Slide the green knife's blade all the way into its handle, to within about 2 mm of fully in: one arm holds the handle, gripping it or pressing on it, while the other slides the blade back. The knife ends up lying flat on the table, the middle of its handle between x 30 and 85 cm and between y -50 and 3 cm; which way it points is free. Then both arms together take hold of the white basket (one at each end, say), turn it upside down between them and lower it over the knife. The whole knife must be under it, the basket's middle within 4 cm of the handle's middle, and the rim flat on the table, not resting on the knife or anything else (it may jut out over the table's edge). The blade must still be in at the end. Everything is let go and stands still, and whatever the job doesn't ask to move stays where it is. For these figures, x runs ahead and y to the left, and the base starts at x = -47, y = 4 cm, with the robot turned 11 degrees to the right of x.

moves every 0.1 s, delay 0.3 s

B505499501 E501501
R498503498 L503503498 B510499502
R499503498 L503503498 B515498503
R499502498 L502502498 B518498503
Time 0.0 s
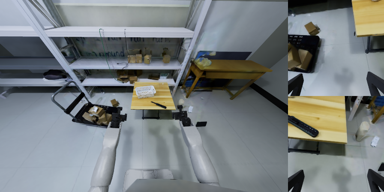C546 R589680364510559580599483500090e579652212 L441684361492562578599514498090e450652211 E500547

L502502498 B519498504
L502502498 B519498504
L501501499 B519497504
L501501499 B519497504
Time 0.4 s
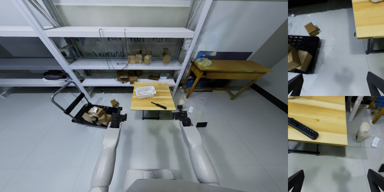C546 R587681366510559580599483500090e578652214 L440684363492562578599514499090e449652212 E500547

B519497504
B519497504
B519497504
B519497504
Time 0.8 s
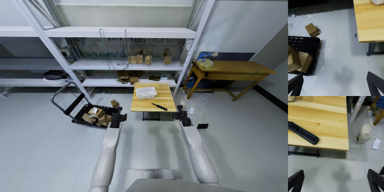C547 R589685365510559580599483501090e580657213 L441689362492562578599514499090e450657210 E500547

B519498504
B519498505
B519498504
B519497504
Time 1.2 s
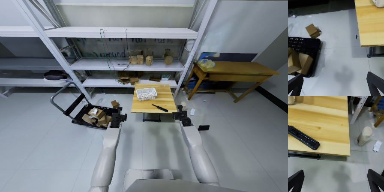C547 R590682364510559580599483500090e580653212 L442685361492562578599514499090e451654210 E500547

B519497504
B519497504
B520497504
B520497504
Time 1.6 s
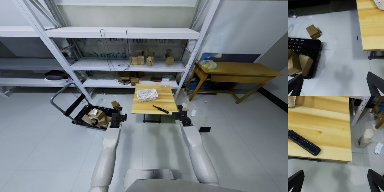C547 R591685366510559580599483501090e582656214 L444688363492562578599514499090e453657212 E500547

B520497504
B519498505
B519498504
B519498504
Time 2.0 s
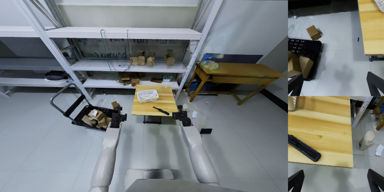C546 R588683367510559580599483500090e578655215 L440687365492562578599514498090e448655213 E500547

B519497504
B519497504
B519497504
B519497504
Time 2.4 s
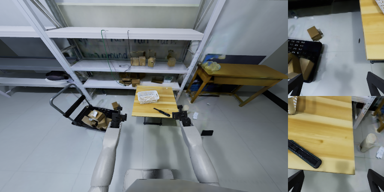C546 R591679367509559580599483501090e582650215 L443682363491562578599514499090e453650212 E500547

B519497504
B519497504
B519498504
B519498504
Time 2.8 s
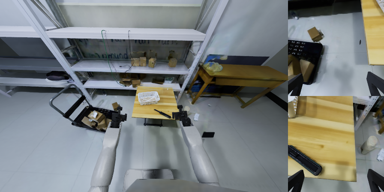C547 R588683363510559580599483500090e578655211 L440687361492562578599514498090e448655209 E500547

B519498504
B519497504
B519497504
B519497504
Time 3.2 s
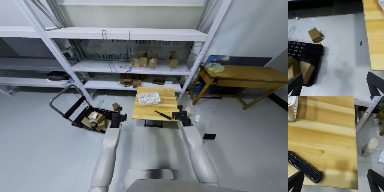C547 R593687367509559580599483501090e584659215 L445691363492562578599514499090e455659212 E500547

B519497505
B519498505
B519498504
B519497504
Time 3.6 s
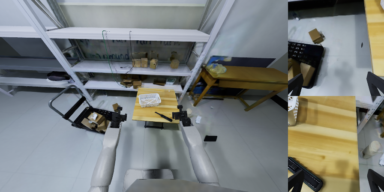C546 R586678364509559580599483501090e578650212 L439682360491562578599514499090e448650209 E500547

B519497504
B519497504
B519497504
B519498504
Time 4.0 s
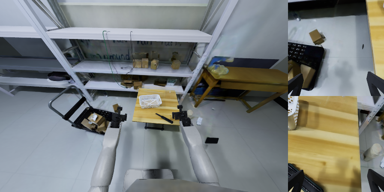C547 R587677364509559580599483501090e579649211 L440680359491562578599514500090e450649208 E500547

B520498504
B520498504
B520498504
B519498504
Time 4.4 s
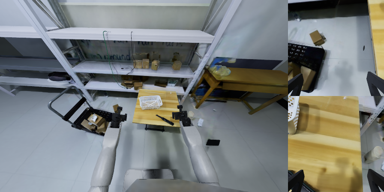C546 R588680366510559580599483500090e578652214 L441684363492562578599514498090e449652212 E500547

B519498504
B519498504
B519498504
B519498504
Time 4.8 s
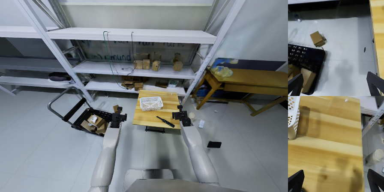C546 R585679365510559580599483500090e576651213 L438683362492562578599514499090e446651211 E500547

B519498505
B519498505
B519498504
B519498504
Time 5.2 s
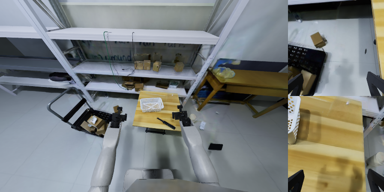C546 R585680370509559580599483501090e577652217 L437683365491562578599514500090e447652214 E500547

B519498504
B519498504
B519498504
B519498504
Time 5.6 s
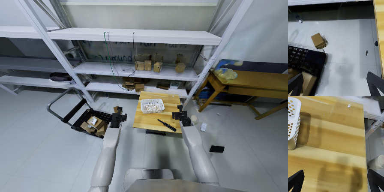C547 R589683368507559580598483504090e585655215 L441686360489562577599514502090e455655209 E500547

B519498504
B519498504
B519499504
B520499504
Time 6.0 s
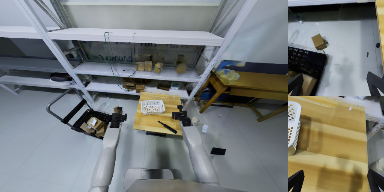C546 R591677371509559580599483501090e583649218 L444681366491562578599514499090e453649215 E500547

B520499504
B520499504
B519499504
B519499504
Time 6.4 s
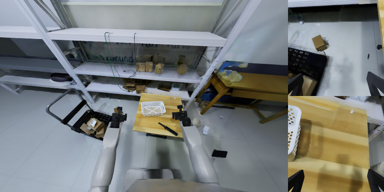C546 R592680369508559580599483502090e585651216 L444683363490562578599514501090e456652212 E500547

B519499504
B519499504
B519499504
B519499505
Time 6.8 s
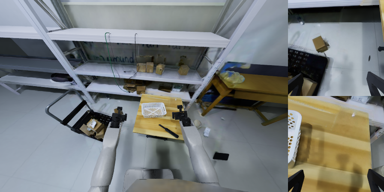C547 R590681365509559580599483501090e582653213 L443685361491562578599514500090e453653210 E500547

B519499505
B520499504
B520499504
B520499504
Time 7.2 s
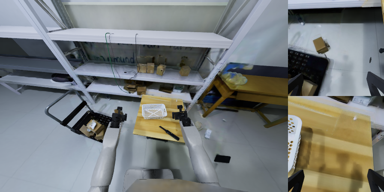C546 R585680367509559580599483501090e577651215 L438683363491562578599514500090e448652212 E500547

B519499504
B519498504
B519498504
B519499504
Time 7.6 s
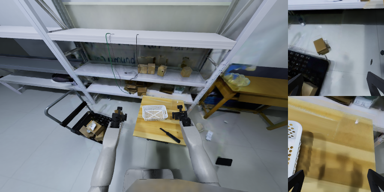C546 R587680366510559580599483500090e577652214 L440684364492562578599514498090e447652212 E500547

B519499504
B519499504
B519499504
B520499504
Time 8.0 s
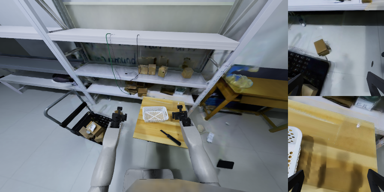C547 R590682362510559580599483500090e580654210 L442686360492562578599514498090e450654209 E500547

B520499504
B520499504
B519499504
B519499504
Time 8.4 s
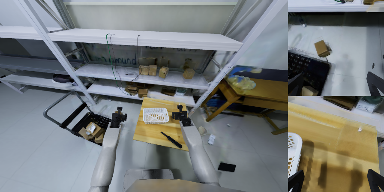C547 R591683362509559580599483501090e583655210 L444687358491562578599514500090e454655207 E500547

B519499505
B519499505
B519499504
B514499503
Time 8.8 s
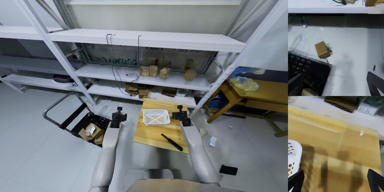C547 R584684365508559580599483503090e579656212 L437688358490562577599514501090e449656207 E500547

B510500501
B505500501
hold
hold
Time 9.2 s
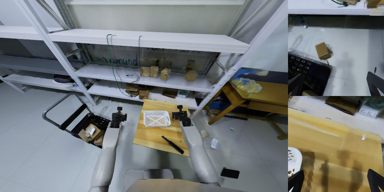C547 R590679365511559580599483499090e579651212 L442682363493562578599514498090e449651212 E500547

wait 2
R500501494500498500500 L508500496501506503500
R501503487500496501500 L516500491503511506500
R503506476500493501500 L524501484504519511500
R504508469500492501500 L527502479505523514500
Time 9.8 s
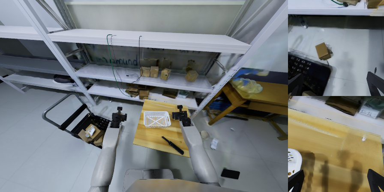C546 R588682370507559580599483503090e584653216 L443685365491562578599515499090e450653212 E500547

R505509465499492501500 L530502478506525516500
R506509465499492501500 L529502479506524516500
R505507466500491501500 L531501480505524515500
R505507466500491501500 L533500480506524514500
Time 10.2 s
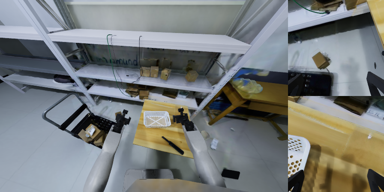C546 R588684360497559581598486514090e590652207 L456686358506556583590533471090e438651206 E500547

R505508466499492501500 L532500481506524514500
R505508466499492502500 L533502480506524514500
R504507466500491502500 L534501482506524514500
R505508465500492501500 L534498485507524514500
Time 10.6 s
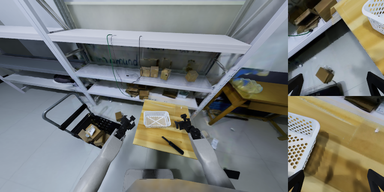C546 R589686347486559580596488526090e599648195 L472687350524553582567552447090e423646204 E500547

R505509464499492501500 L534497486507523514489
R503508464499491502500 L535499486507523514489
R504507465500491501495 L537500485506523513484
R505507466500492501495 L537500485506524513490
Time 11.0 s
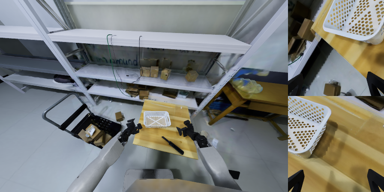C546 R590689334474558577592491537090e607643184 L488689341541553574534567434084e412641208 E500547

R503508465499492501495 L536499487507523513484
R502509465499492501500 L536500488507523513490
R503508465499492502500 L538501488507523513483
R504508466499492502500 L539502488507523512489
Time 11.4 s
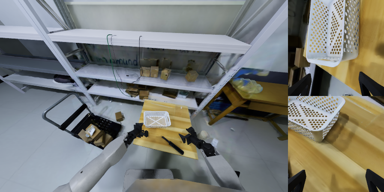C546 R591691321464557574587493548084e613636174 L505691333553557562497575434062e408639216 E500547

R504509466500492501495 L538501489507523512482
R503509467500491501495 L539503489506523513488
R503510467499491502494 L540504489506523513481
R504510468499492502500 L541503490507523512488
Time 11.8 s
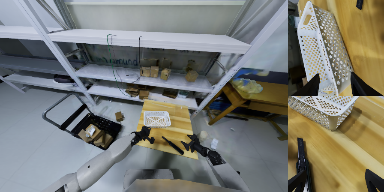C546 R591693308454555569581495558080e618630167 L521693325561564547462576447038e409638227 E500547

R504510470499492501495 L540504490507523512482
R502511471499492501500 L539506489506524512489
R501512474500492502500e504493494 L538508490507524513491
R500513476500491502500e502496497 L537508492507524513500
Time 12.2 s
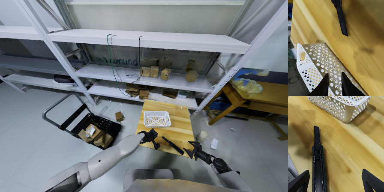C546 R592697296444554563573497568072e622624162 L536697317561573532433568471010e415639239 E500547

R500514485500493501500 L529508495506520510500
R499514492500495500500 L521508498505516508500
R500508498 L509505501503508504500
R500502501 L501502503
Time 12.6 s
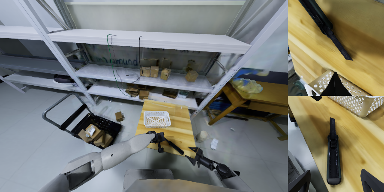C546 R592701287435552556565500576071e624621160 L550702311555581518417556502000e423640250 E500547

R501499502 L499500502
L498501502
L498501501
L499501501
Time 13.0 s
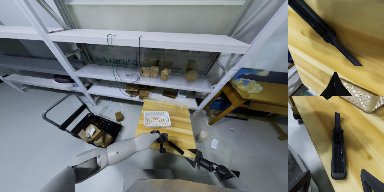C546 R591704285434553554563500577071e624622162 L552704311553583516415552509000e427640255 E500547

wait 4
R498508503
R497515507
R494523512500500501494
R491525514500501501494
R491524513500501500490
R491521510500501500493
R495516506500501500493
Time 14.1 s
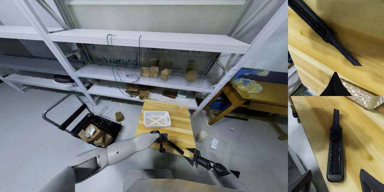C546 R590712289434553553563500578065e623626166 L552704311553583516415552509000e427640255 E500547

R499512504
R499506501500501501460
R499503500500501501460
R498501500500500501461
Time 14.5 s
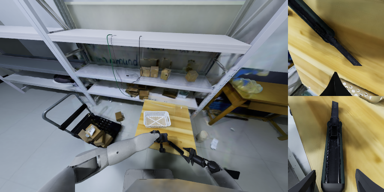C546 R588718291434553553563499578054e621630170 L552704311553583516415552509000e427640255 E500547

R498501500500500500467
R498501500500501500467
R499501499500501500467
R500500503500497500490
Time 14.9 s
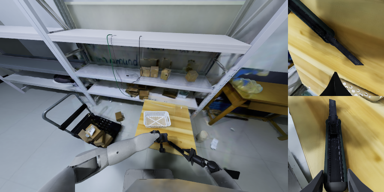C546 R588719292434553554563499578033e620631171 L552704311553583516415552509000e427640255 E500547

R500499508500493500490
R501499513500488500490
R506497519500485499490
R510497523500484499490
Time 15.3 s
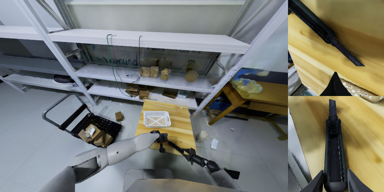C546 R587719292432552551560500580033e622631174 L552704311553583516415552509000e427640255 E500547

R511496526501485499490
R509497525502485499490
R507497524502485499490
R507498524501485499490
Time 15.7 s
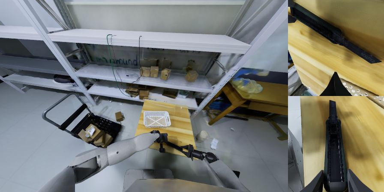C546 R587719298422552533540501592033e627633186 L552704311553583516415552509000e427640255 E500547

R508498524501486499490
R508498519501492499490
R506499516501494499490
R503501509501492499490
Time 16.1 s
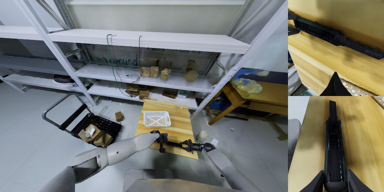C546 R588719304416552515518501598033e630635201 L552704311553583516415552509000e427640255 E500547

R503502508500492499490
R504500512501494499490
R505500509501496499490
R504500507500496500490
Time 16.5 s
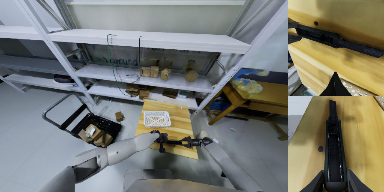C546 R589719308415552507508500600033e630636210 L552704311553583516415552509000e427640255 E500547

R503501507500495500490
R502501507500495499490
R502501506
R502501502
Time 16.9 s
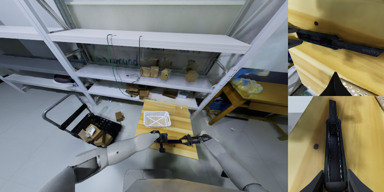C546 R590719311415552501501500600033e630637216 L552704311553583516415552509000e427640255 E500547

hold
hold
hold
L504506500
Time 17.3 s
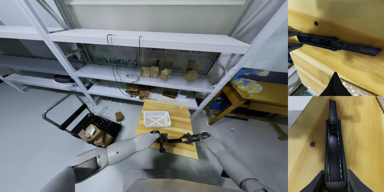C546 R591719313415553500499499600033e630637219 L552704311553583516415552509000e428640255 E500547

L509512499500499500500
L515519498499498500500
L521520496499497499500
L521522494
L518522493499498500500
R501501500500500500482 L515520495
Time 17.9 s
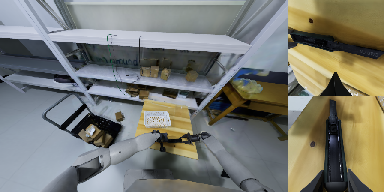C546 R591719313415553500499499600033e630637219 L555710314552583518415552506000e432641255 E500547

R500500501500500500495 L514517497
R500500501500500500495 L510513496
R500500501500500500495 L507509497
L509505498
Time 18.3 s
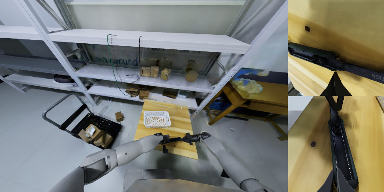C546 R591719313415553500499499600005e630637219 L561718313552584519415552504000e439644254 E500547

L512503498
L519502498
L523502498
L527501498
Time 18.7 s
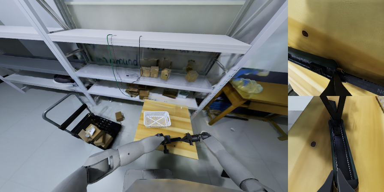C546 R591719313415553500499499600005e630637219 L563720313552583519415552504000e443644254 E500547

L528501497
L529501497
L530501496
L528500496
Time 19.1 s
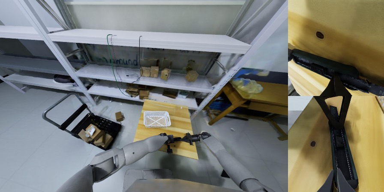C546 R591719313415553500499499600005e630637219 L572720314552583519415553504000e450645256 E500547

L526501495
L521501495
L517501496
L512501496
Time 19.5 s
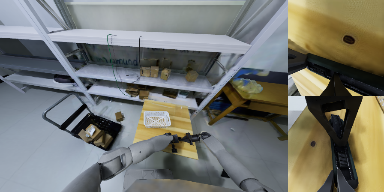C546 R591719313415553500499499600005e630637219 L582720315552583519415553504000e459645257 E500547

L510501495
L506497495
L504493493
L501487493
